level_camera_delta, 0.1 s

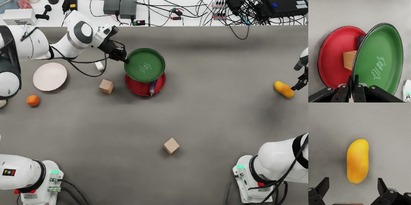R 834 943 526, 0 100 0, 68 0 74, 89. L -135 886 631, 66 73 -16, 71 -68 -17, 9. Camera 1053, 2 92 39, 100 -2 0

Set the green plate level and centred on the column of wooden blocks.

R502522508500500500501 L500514501500500500492
